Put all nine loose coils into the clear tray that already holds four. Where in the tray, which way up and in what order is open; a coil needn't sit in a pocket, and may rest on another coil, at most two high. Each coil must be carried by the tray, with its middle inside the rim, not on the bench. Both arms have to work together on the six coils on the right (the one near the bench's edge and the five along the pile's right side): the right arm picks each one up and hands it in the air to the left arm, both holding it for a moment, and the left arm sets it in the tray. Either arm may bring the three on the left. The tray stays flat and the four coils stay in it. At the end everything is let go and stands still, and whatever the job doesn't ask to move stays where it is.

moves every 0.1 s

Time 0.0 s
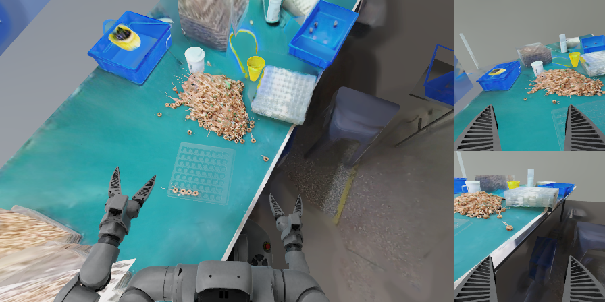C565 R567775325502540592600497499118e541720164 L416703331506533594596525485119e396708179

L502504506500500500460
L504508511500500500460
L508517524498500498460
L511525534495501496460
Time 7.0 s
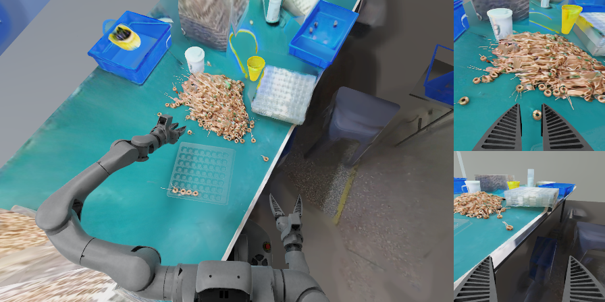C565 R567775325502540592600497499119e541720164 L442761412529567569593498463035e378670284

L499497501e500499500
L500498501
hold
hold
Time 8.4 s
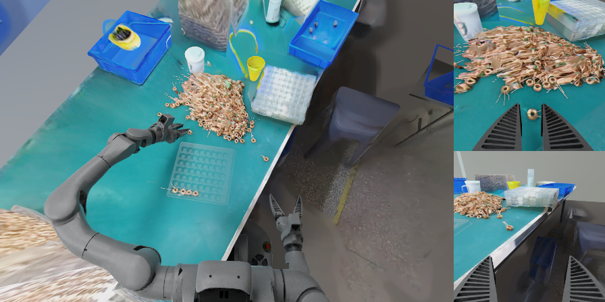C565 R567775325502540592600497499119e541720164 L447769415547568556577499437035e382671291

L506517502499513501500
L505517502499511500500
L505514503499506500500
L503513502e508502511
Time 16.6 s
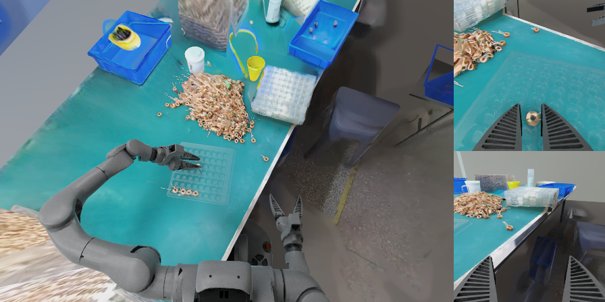C565 R567775325502540592600497499119e541720164 L468777370571569512518498402034e379672286

L484482517500498500500
L474481529500497500500
L464485541500490500500
L460488546500484500500
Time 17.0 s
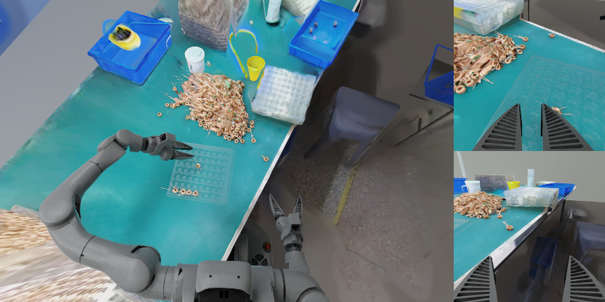C565 R567775325502540592600497499119e541720164 L457770383570569519528498404034e380670287

L455494549499478501500
L454496550500475501500
L454499549500473500500
L454501548499473500500e505494505
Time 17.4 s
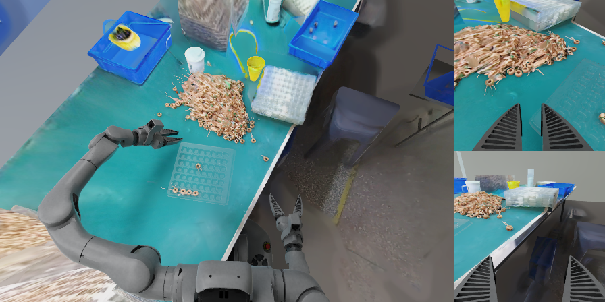C565 R567775325502540592600497499119e541720164 L438769404559568543560498420034e381670288

L455505547499473501500e508493511
L456502550500473501500
L457505548499475501500
L457511547498477501500
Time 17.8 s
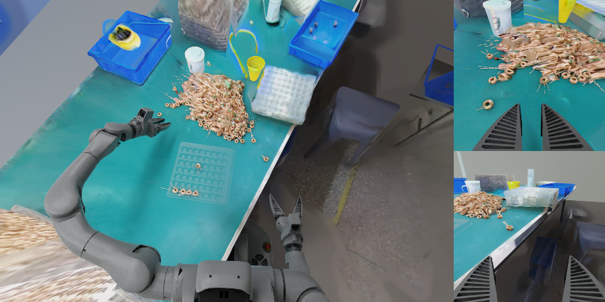C565 R567775325502540592600497499119e541720164 L422769423542568560583498444034e384668292

L463515543499482501500
L467517538499486501500
L475517531499493500500
L483517526
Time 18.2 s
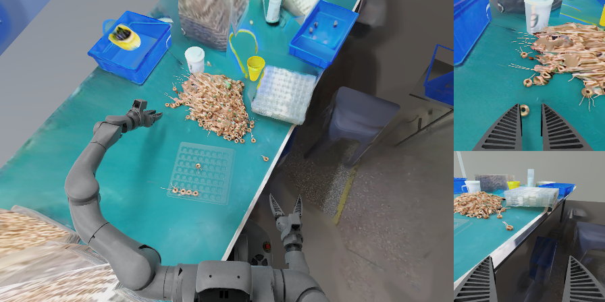C565 R567775325502540592600497499119e541720164 L406774441528569567593498463034e395673305

L492516516
L499514509
L502508503
L503504500
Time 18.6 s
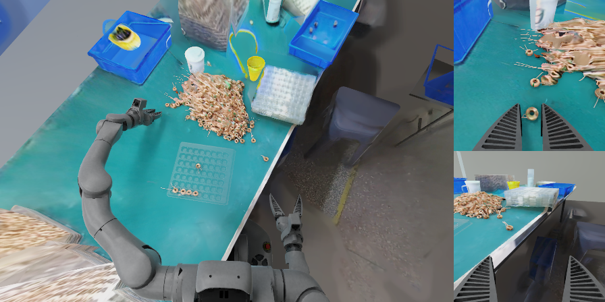C565 R567775325502540592600497499119e541720164 L404778444528569567593499463034e400677310

L503501499
L503500499
L503500499
L502500500
hold
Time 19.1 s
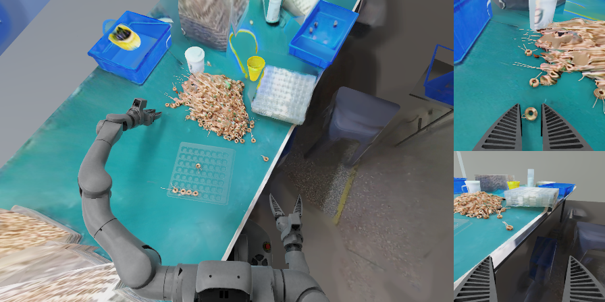C565 R567775325502540592600497499119e541720164 L405778444528569567593498462034e400677310

hold
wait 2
L501502500
L501504501
L500504502
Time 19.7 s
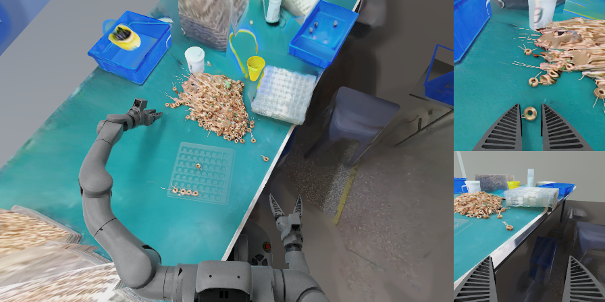C565 R567775325502540592600497499119e541720164 L405779444529569566593498462034e401678310

L500504502
L501504502
L501505501
L501505501
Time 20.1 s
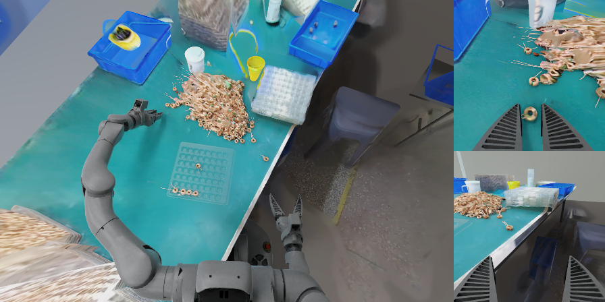C565 R567775325502540592600497499119e541720164 L405780445529569566593498462034e402679311

L500504502
L500504502
L500504502
L501505501
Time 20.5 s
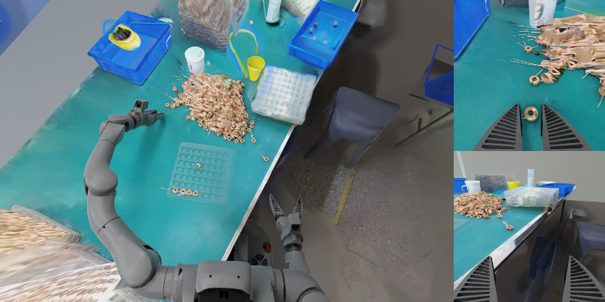C565 R567775325502540592600497499119e541720164 L405782445529569566593498462034e403680312

L501504501
L500502501
hold
hold
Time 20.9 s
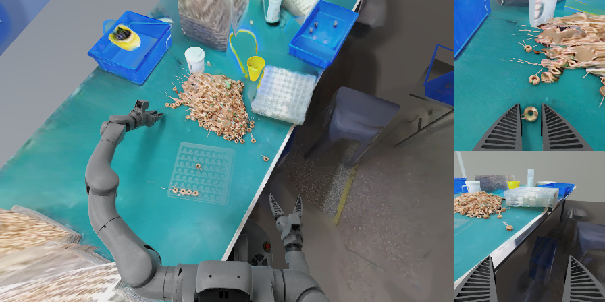C565 R567775325502540592600497499119e541720164 L406783446529569566593498462034e404681313

hold
L500500500500499500492
L500500500500499500492
L499500500500499501484
L499500500500500501484
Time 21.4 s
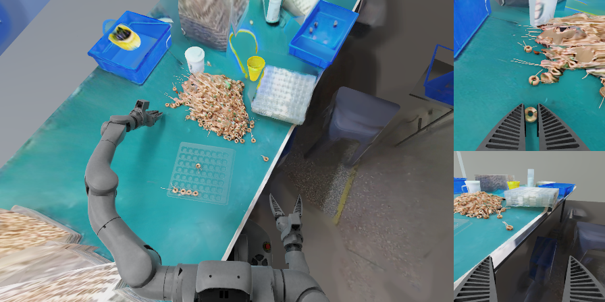C565 R567775325502540592600497499119e541720164 L406783446528569567593498463019e404681313

L499500500500500500487
L499501499499500500488
L500502499499500500492
L501502499500500500492
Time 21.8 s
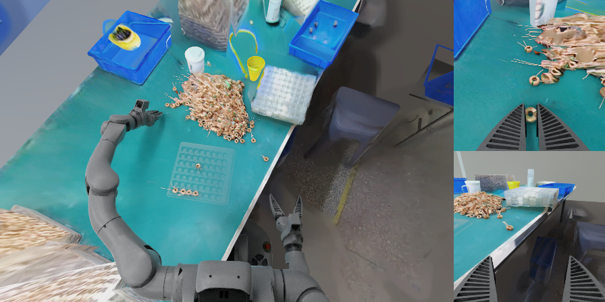C565 R567775325502540592600497499119e541720164 L406783446528569566593498463018e404681313

L500501499500500500492
hold
hold
hold
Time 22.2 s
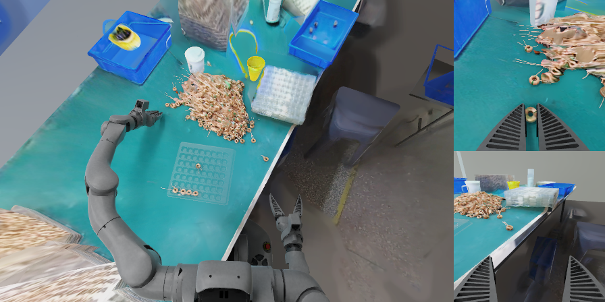C565 R567775325502540592600497499119e541720164 L406783446528569567593498463018e403680312

L501493498
L503486496
L511477487500502501490
L521472477500505501490
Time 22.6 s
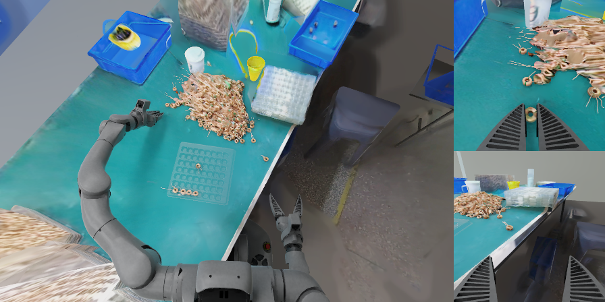C565 R567775325502540592600497499119e541720164 L410778441530570565592498460018e399675308

L533471468501511500490
L540475462501516500490
L546481458501521499490
L548485458501524499490
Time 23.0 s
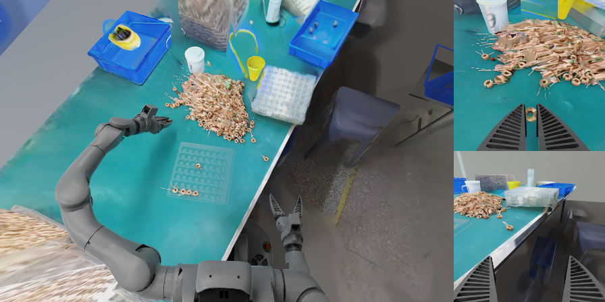C565 R567775325502540592600497499119e541720164 L427771425545570555579498439018e389668299

L548490459501525499490
L549493460501526499490
L550497459501525499490
L550500459501524499490
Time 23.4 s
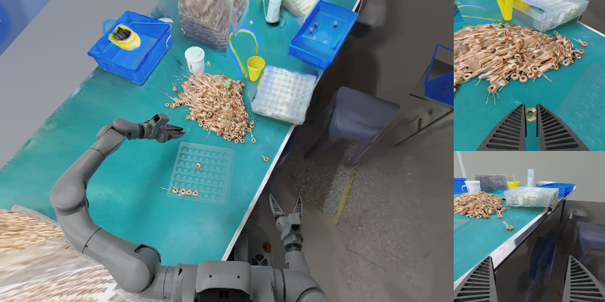C565 R567775325502540592600497499119e541720164 L448770407562570536553497415018e388667296

L547504461501521500490
L544507463501518500490
L539510467501513499490
L533511472501508499490
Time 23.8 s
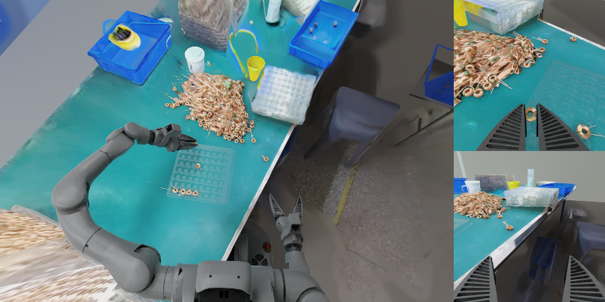C565 R567775325502540592600497499119e541720164 L464773393569569522533498406018e388668297

L524513480501503500490
L518513485
L509512492
L504512496
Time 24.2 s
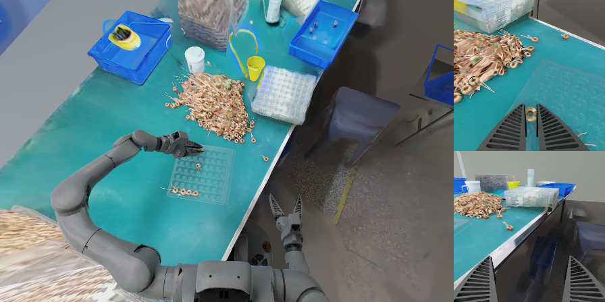C565 R567775325502540592600497499119e541720164 L470777387569569522532498405018e387669296

L501507499
L501502500
hold
hold
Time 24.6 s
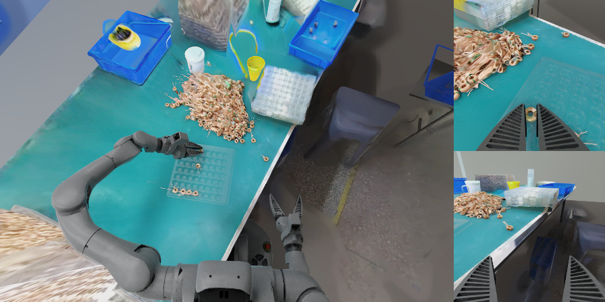C565 R567775325502540592600497499119e541720164 L470779387569569522532498405018e387670296

L501500500500501500514
L501500500500501500510
L501500500500500500508
hold
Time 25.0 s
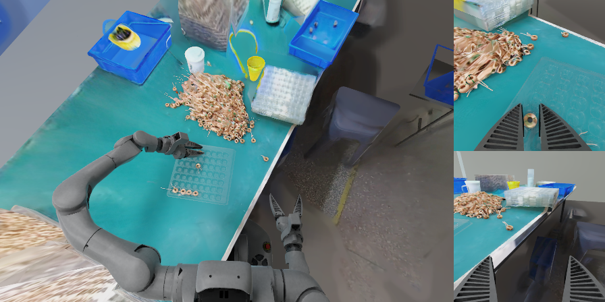C565 R567775325502540592600497499119e541720164 L471779387569569521531498405027e387670297

hold
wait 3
L498492503
L497485505
L489478520501497499500
